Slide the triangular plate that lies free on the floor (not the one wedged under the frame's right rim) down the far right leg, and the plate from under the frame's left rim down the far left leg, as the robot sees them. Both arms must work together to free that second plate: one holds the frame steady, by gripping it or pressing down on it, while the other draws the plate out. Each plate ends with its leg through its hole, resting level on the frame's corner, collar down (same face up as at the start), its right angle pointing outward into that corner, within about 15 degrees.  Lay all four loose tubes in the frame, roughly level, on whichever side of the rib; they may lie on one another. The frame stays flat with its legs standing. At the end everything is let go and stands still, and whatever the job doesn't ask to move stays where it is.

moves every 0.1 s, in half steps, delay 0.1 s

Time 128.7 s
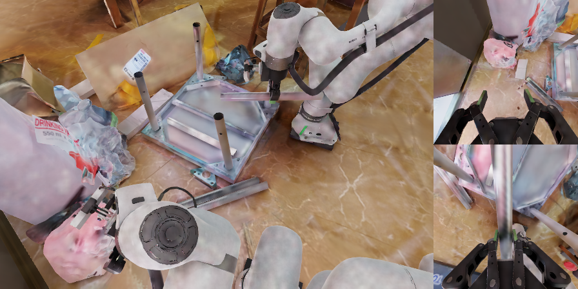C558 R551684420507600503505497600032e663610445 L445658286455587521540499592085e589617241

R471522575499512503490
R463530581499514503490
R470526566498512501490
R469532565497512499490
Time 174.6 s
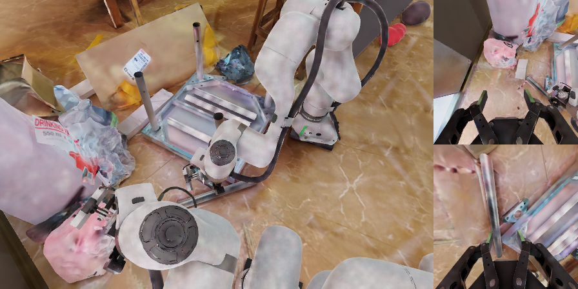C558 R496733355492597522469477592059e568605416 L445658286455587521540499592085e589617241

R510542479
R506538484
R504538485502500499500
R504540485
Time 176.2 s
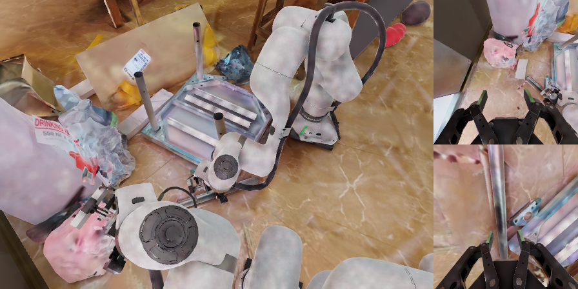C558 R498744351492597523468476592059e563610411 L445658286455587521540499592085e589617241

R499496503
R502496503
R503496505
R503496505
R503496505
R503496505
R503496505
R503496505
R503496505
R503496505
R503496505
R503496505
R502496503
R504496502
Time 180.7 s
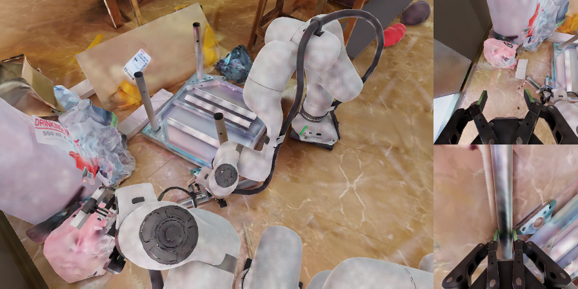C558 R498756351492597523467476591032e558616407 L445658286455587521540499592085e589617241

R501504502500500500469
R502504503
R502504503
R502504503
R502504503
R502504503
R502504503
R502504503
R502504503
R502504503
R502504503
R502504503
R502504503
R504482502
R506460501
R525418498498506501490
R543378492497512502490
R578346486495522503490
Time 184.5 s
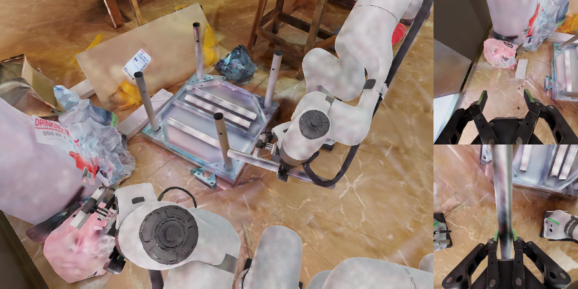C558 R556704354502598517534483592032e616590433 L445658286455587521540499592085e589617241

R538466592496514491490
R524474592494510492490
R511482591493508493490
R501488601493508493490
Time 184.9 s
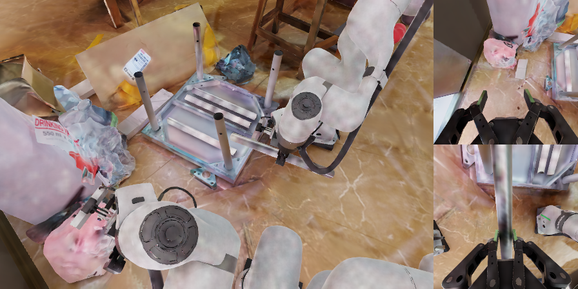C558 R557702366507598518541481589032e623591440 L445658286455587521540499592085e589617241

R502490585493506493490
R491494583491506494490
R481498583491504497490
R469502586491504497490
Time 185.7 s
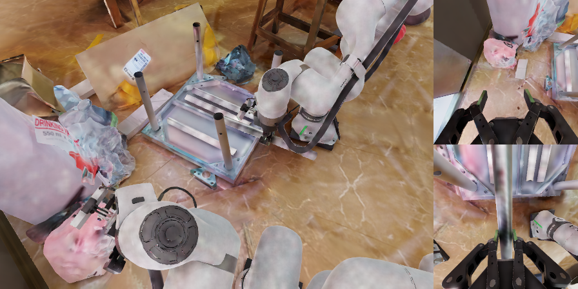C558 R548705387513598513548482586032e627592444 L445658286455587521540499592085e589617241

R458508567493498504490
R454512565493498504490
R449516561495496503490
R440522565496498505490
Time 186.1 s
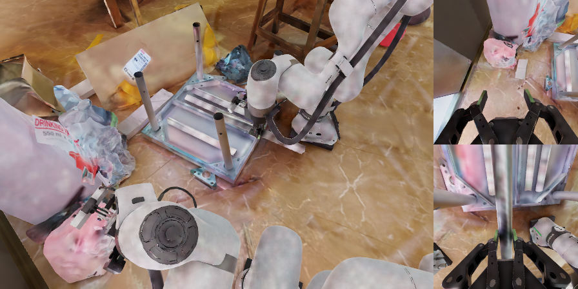C558 R540707396511599511550485586032e626591443 L445658286455587521540499592085e589617241

R452518554
R448522552495496503490
R444522553495496503490
R433522558495496503490
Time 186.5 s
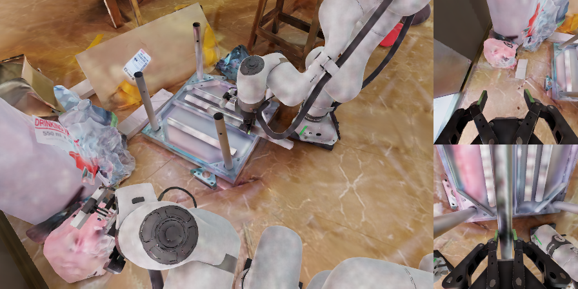C558 R531711403509599509551487585032e622591442 L445658286455587521540499592085e589617241

R444516550495496503490
R440516548494496502490
R435516547495496503490
R427520552495496503490
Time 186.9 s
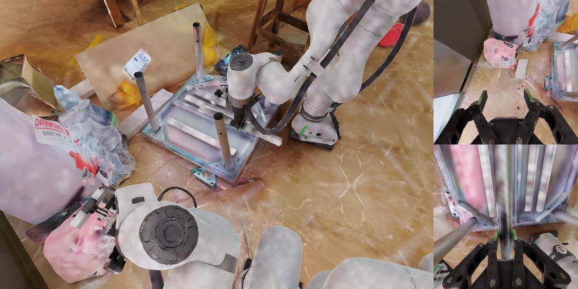C558 R523716410507599507551490585032e615590440 L445658286455587521540499592085e589617241

R438514544497496502490
R437518545497494502490
R432520546495494503490
R424524549496494505490
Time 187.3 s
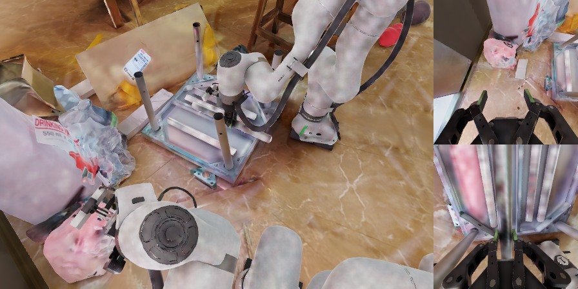C558 R514720417506600505551492585032e606590438 L445658286455587521540499592085e589617241

R438518544495496503490
R438524544497496502490
R435528544495496503490
R429532545496496505490
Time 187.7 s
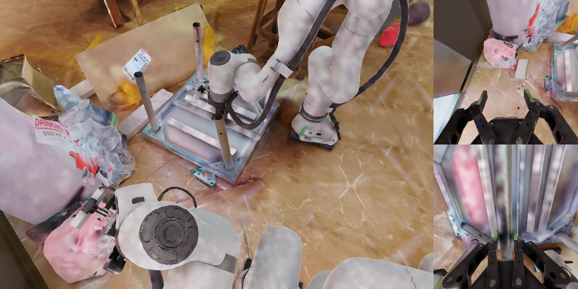C558 R504725423504600504552495585032e596591437 L445658286455587521540499592085e589617241

R441526538495496503490
R444534535495496503490
R445540533493496504490
R440548533492496503490
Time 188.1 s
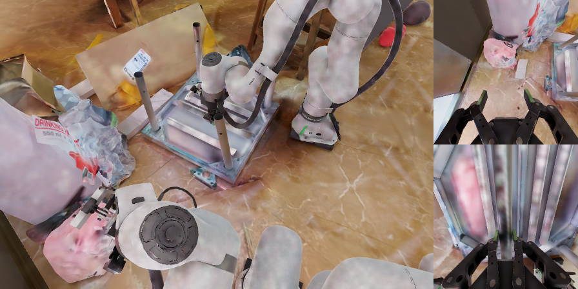C558 R496732430502600504551496586032e585593436 L445658286455587521540499592085e589617241

R452538525492498503490
R459542521492498503490
R467542512492498503490
R474540508492498503490
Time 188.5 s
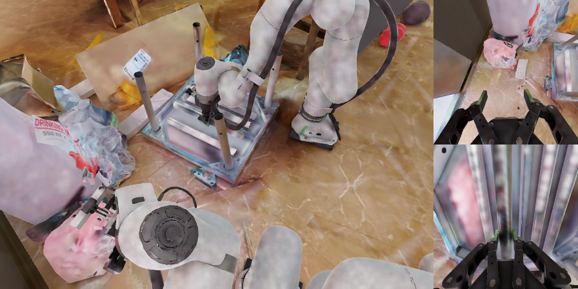C558 R489741434501600504551497586032e575597436 L445658286455587521540499592085e589617241

R479532505491498501490
R485524503491498501490
R488516501492498503490
R491510497494498502490
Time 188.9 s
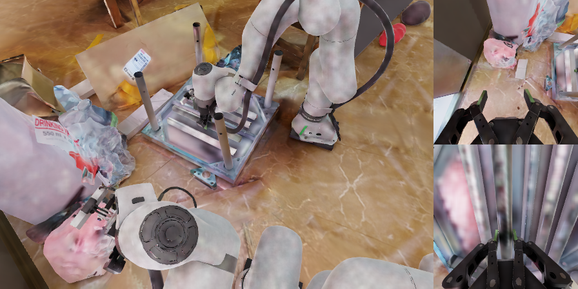C558 R487749436501600503550497586032e568601435 L445658286455587521540499592085e589617241

R494502495494500502490
R496498493494500502490
R496498493492500503490
R496500493492500503490
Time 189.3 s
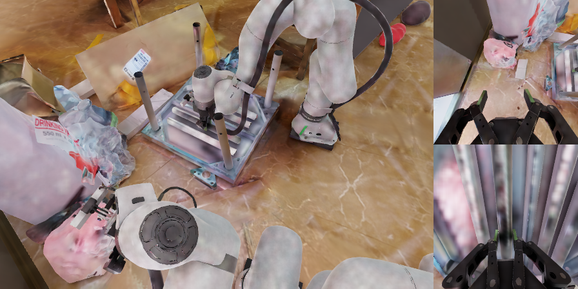C558 R487752436501600503550497586032e565603435 L445658286455587521540499592085e589617241

R496502493492500503490
R497498492494498502490
R497492492494498502490
R496486491494498502490
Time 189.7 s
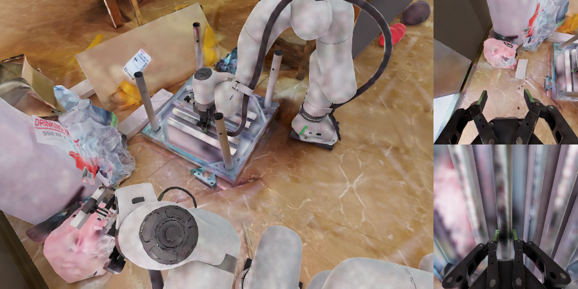C558 R487754436501600503551497586032e564604435 L445658286455587521540499592085e589617241

R496484491492498503490
R496484491492498503490
R496484491492498503490
R498484494494498502490
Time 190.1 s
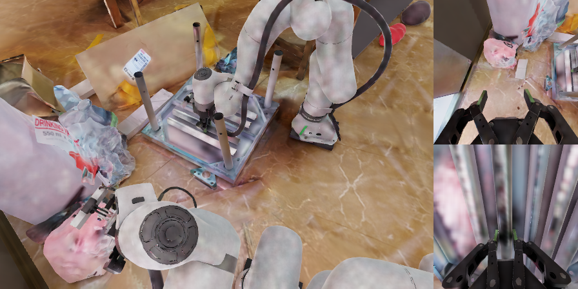C558 R486754436500600502550498586032e563604435 L445658286455587521540499592085e589617241

R501484497
R503486501
R504488499
R506490498
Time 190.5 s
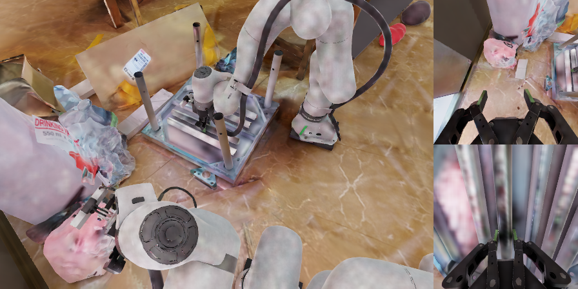C558 R485753435499600500550500587032e564603435 L445658286455587521540499592085e589617241

R509494499
R512498499
R513500501
R510500500
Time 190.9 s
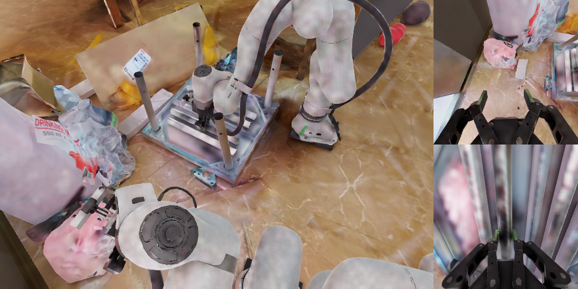C558 R485752435499600500550501587032e564603435 L445658286455587521540499592085e589617241

R507500500
hold
hold
hold
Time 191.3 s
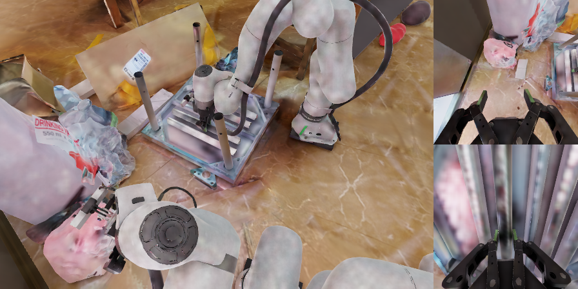C558 R486752435500600500550500587032e565603436 L445658286455587521540499592085e589617241

hold
R498504501 L497510514497506499500
R498508501 L494520526495512496500
R498510501500500500515 L489538551491522494500
R498512501500500500515 L482556570486532490500
R497514499500500500515 L478556571486530490500
R497514499500500500510 L477562576486532490500
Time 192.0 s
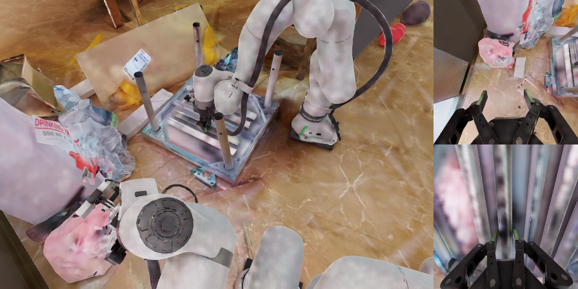C558 R486752435500600500550500587042e565603436 L445662291458588521548502588085e586614240

R497514499 L478564578486534490500
R497514499 L480556574486534490500
R497514499 L483558579486536490500
R497514499 L487558581487536492500
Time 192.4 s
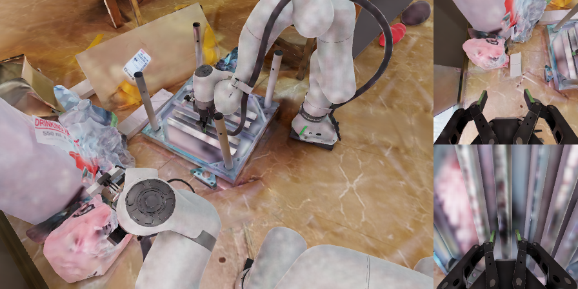C558 R486752435500600500550500587047e565603436 L444671301465591522561504579085e576607239

R497514499 L488556578487536492500
R496500501 L495560581489536491495
R494484502 L497560582489536491495
R493470500 L498560583492536491495
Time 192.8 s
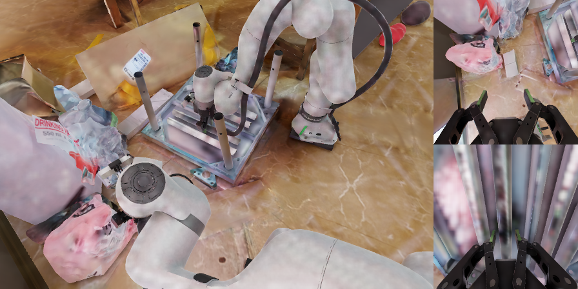C558 R487753435501600500550500587047e565603436 L444679311472594521574507567083e565600240

R494454502 L502562585492536491500
R496440501 L508566586493536490500
R501432502 L510566585493536490500
R522440504 L512568586495536489500
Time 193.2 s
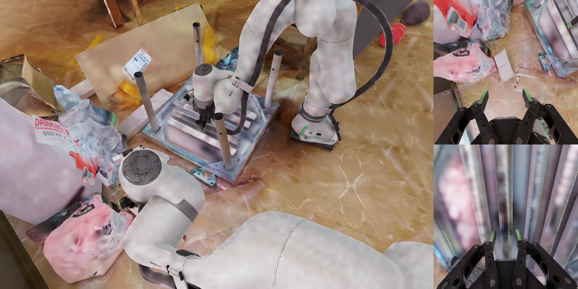C558 R486750435499600499550501587047e567602436 L446688322479596521584507553080e555596243

R541452506 L515570586495536489500
R562464509 L517572585495536489500
R557474510 L509554566497526492500
R563478511503500498494 L511556565498524494500
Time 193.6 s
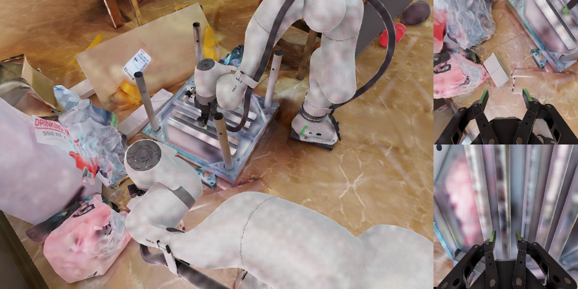C558 R489745435500600499550501587047e572598436 L450697332486597520592505538080e545592248

R567480513503500501494 L514558568498526494500
R575484514503500501495 L523566574498530494500
R561484512 L517554561498524494500
R561484512 L518560563498524494500
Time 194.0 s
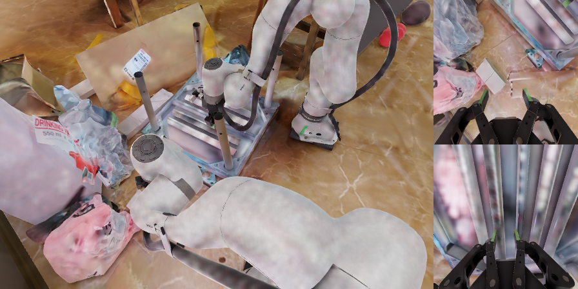C558 R498745435502600498550501587041e577596437 L453704340490597520596504526080e538590254

R563482511503500505500 L519564564498526494500
R569484513503500505500 L525570572500528493500
R557484512503500505500 L519558560499522496500
R544488511503500505500 L520562559499522496500
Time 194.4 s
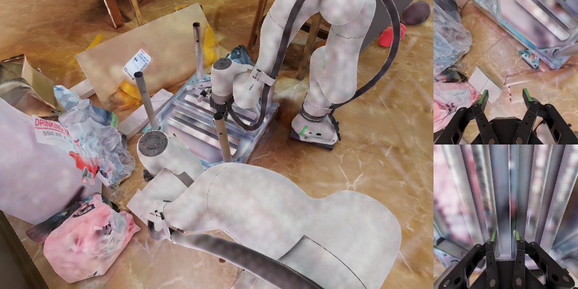C558 R507745435502600498550501586041e582594438 L458711348495598520599502514080e532590261

R534492511503498505500 L523566562499524496500
R528498510505498504500 L530572569501526497500
R521496510505498504500 L524562556501520497500
R511500509 L525566558501520497500
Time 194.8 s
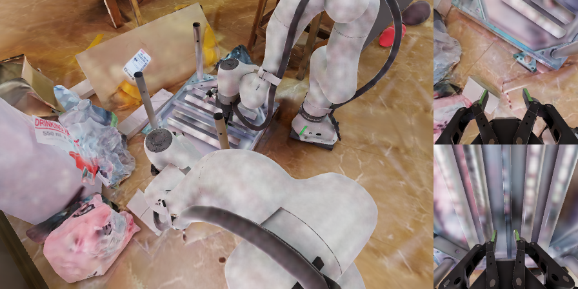C558 R512746436502600498550501586041e585593438 L462719355498598520600501503080e526590268

R506504508 L528570559501522497500
R501510509 L531576564501526497500
R500510507 L526564552501520497500
R498514508 L524568554501518497500
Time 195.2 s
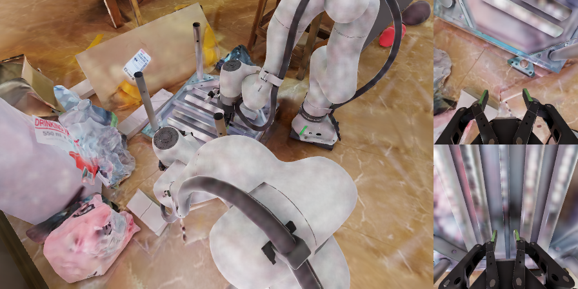C558 R514748436501600498550501587041e585593438 L467727362501598520600501492080e522592277

R497518507 L524574554501518497500
R496520508 L528582559502520499500
R496518505 L523570548502516499500
R496518505 L521572546500514500500
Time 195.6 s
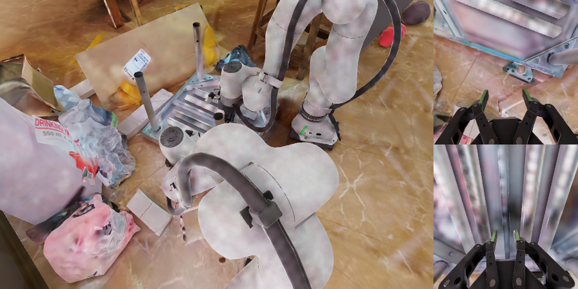C558 R514750436501600499550501587041e583594438 L471735368504598520599500483080e518594286

R493516504 L518570541499510498500
R493514504 L516566538502510499500
R492514503 L515562536502508499500
R492512503 L511556531502506499500
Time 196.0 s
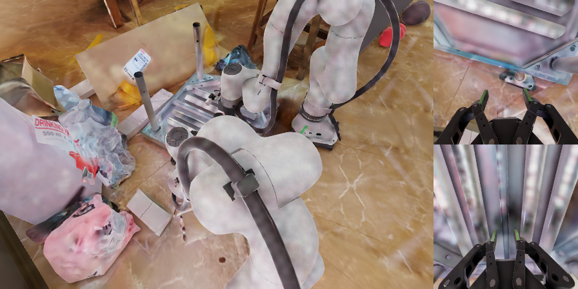C558 R514752437501600499550500587041e581595437 L474743373505598520598500478080e515598294

R492508503 L506544520
R491504501 L504538517
R491502501 L502534513
R491500501 L503532512
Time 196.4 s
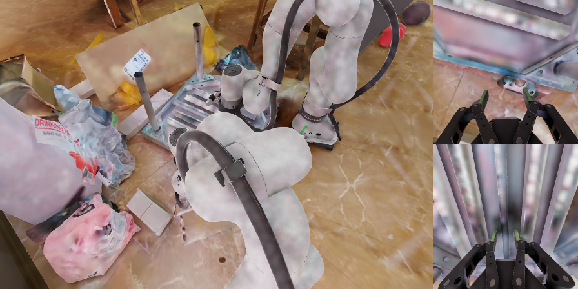C558 R515753437501600499550500587041e579595437 L475748376505598520597500476080e513601299

R491500501 L503532512
R491502501 L503534512502504499500
R493502500 L503536512
R494502502 L502532511
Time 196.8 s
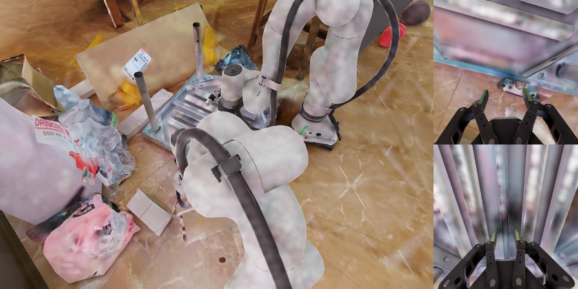C558 R514753437500600500550500587041e579595437 L476750377505598520597500476080e512602301

R496502501 L500528507
L497522507
L498518504
L497516502
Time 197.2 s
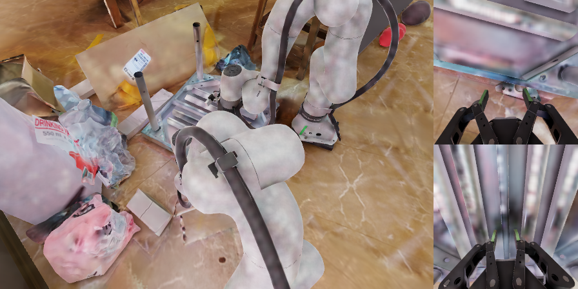C558 R514753437500600500549500587041e579595437 L477752378506598520597500475080e511603302

L497514502
L498514501
L498510501
L498506501
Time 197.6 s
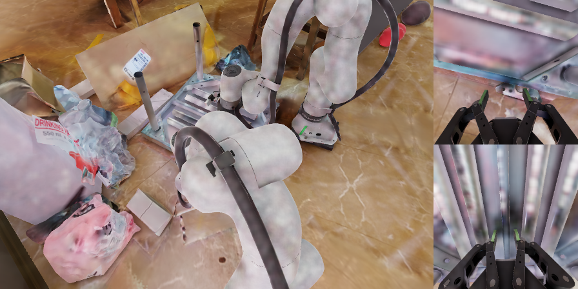C558 R513753437500600500550500587041e578596437 L476754378506598520597499475080e510604303

hold
hold
hold
hold
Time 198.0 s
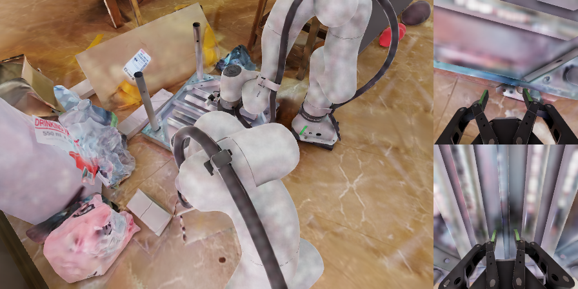C558 R513753437500600500550500587041e578596437 L476754379506598520597499475080e509604304

R500498500500500500479
R500498500500500500479
R500498500500500500480
R500498500500500500494
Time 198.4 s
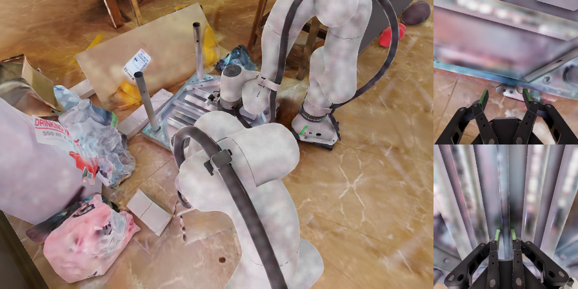C558 R513753437500600500550500587024e578596437 L476754379506598520597499475080e509604304

hold
hold
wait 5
R502498499500500500480
R502498499500500500480
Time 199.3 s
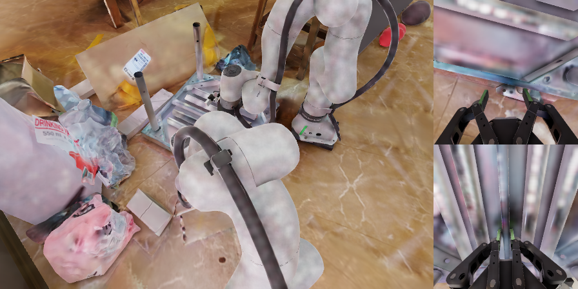C558 R513753437500600500550500587020e578596437 L476754379506598520597499475080e509604304

R502498499500500500480
R502498499500500500483
R502498499500500500483
R502498499500500500483
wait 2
L502500496
L502500496
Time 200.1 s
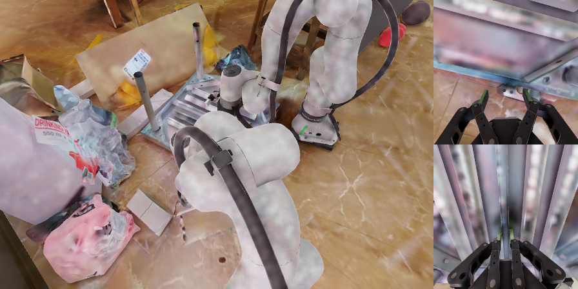C558 R513753437500600500550500587018e578596437 L476754379506598521597499475080e509604304

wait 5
L501506502
L501512502
L501514502
L499520503
L498526504
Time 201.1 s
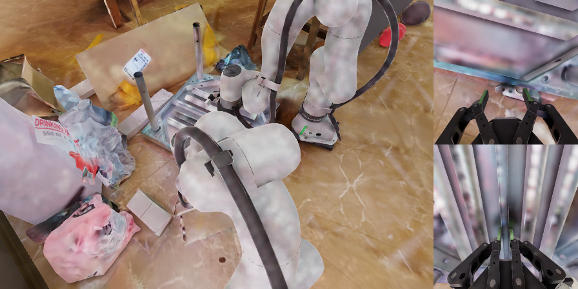C558 R513753437500600500550500587018e578596437 L477754378506598520597499475080e510604303

L496526505
L495528506
L493528507
L491530508
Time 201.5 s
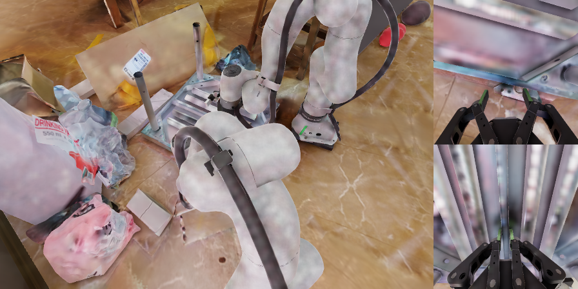C558 R513753437500600500550500587018e578596437 L477755378507598520597498475080e509604304

L491530508
L492530510
L491530511
L491530511
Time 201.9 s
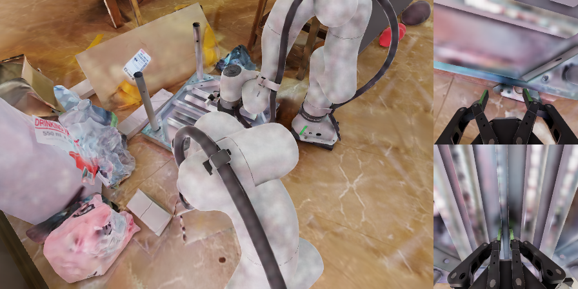C558 R513753437500600500550500587018e578596437 L477756377507598520597498475080e509605304

L491530511
L489532512
L489532512
L489532512
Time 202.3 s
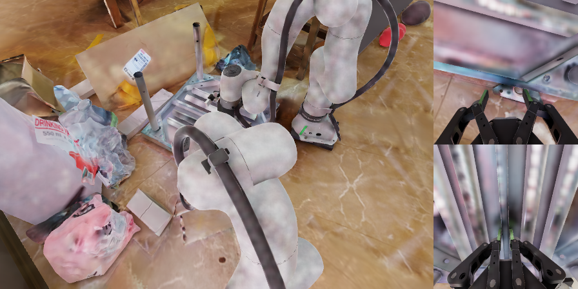C558 R513753437500600500550500587018e578596437 L477757377507598520597498475080e508605305

L490530514
L488530515
L490530517
L490530517
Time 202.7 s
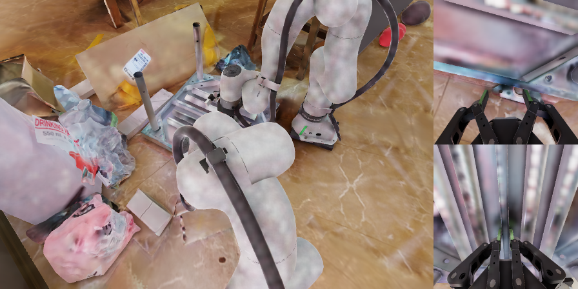C558 R513753437500600500550500587018e578596437 L478758377507598520597499475080e508606305

L490532517
L488532518
L488532518
L488528518
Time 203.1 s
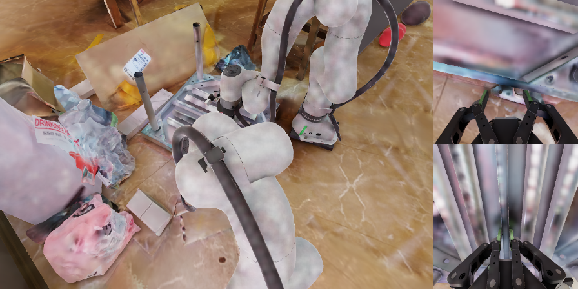C558 R513753437500600500550500587018e578596437 L478760376507598520597499475080e507607306

L489526520
L489524520
L489522520
L489522520
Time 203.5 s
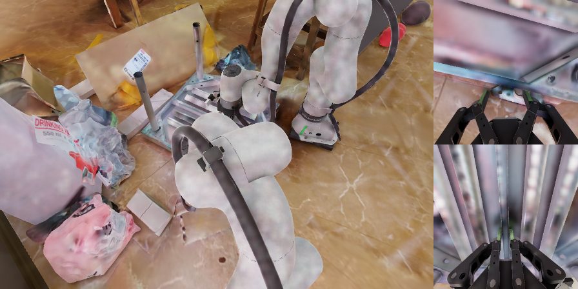C558 R513753437500600500550500587018e578596437 L478760377506598520597499475080e507607306

L490522517
L493518512
L500500500
hold
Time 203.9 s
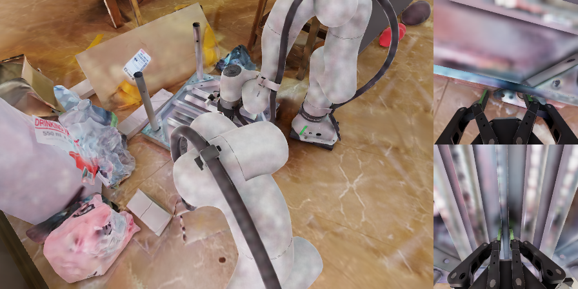C558 R513753437500600500550500587018e578596437 L477761378506598521597499475080e506608307

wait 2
L497484499
L494470502
L496470501
L496472498
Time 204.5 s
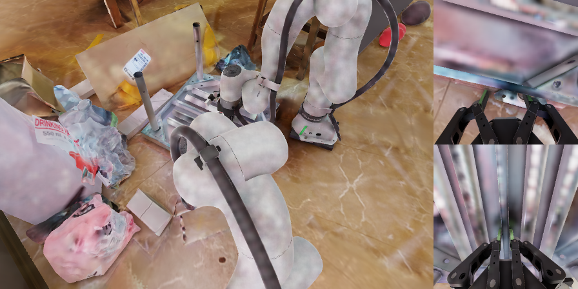C558 R513753437500600500550500587018e578596437 L476761379506598521597500475080e506608307

L500480493
L502490489
L502492489
L502494489
L502496489
L502496489
L502496489
L502496489
L502496489
L502496489
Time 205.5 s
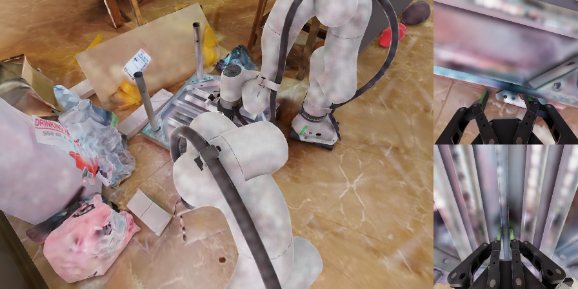C558 R513753437500600500550500587018e578596437 L476760380506597521597500475080e506608307

L500494490
L500494493
L501492494
L502492496
